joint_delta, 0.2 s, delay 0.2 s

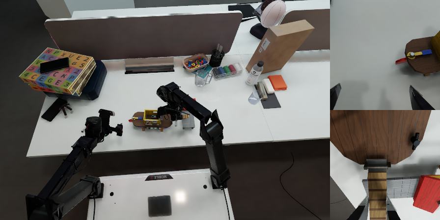R joints 33 119 105 -83 12 -50, 333 -138 102, -2 -24 -97, 99 -12 1, 21. L joints -15 59 36 -16 2 3, 306 214 141, 72 -23 -65, -31 -95 -1, 87. Camera -124 -36 981, 50 -3 -87, -7 -100 -1

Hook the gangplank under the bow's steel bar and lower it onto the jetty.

R439413367636387428489 L500500500500500500501
